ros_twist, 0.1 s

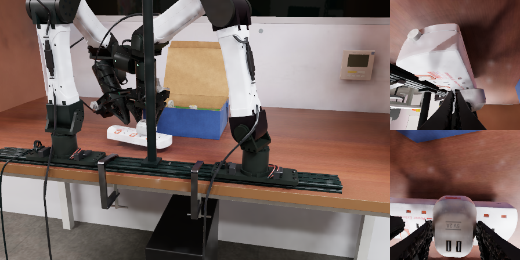R 165 77 79, 20 9 -98, -16 -98 -12, 46. L 176 148 77, -26 -51 -82, 89 -45 0, 0. Camera -749 -257 367, 93 19 -31, 20 -98 1

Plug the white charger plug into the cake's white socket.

right_twist: {linear: {x: 0.002, y: 0.022, z: -0.002}, angular: {x: 0.00, y: 0.00, z: 0.00}}
right_gripper: {position: 0.000}
left_twist: {linear: {x: 0.000, y: 0.000, z: 0.000}, angular: {x: 0.01, y: 0.04, z: 0.02}}
left_gripper: {position: 0.000}
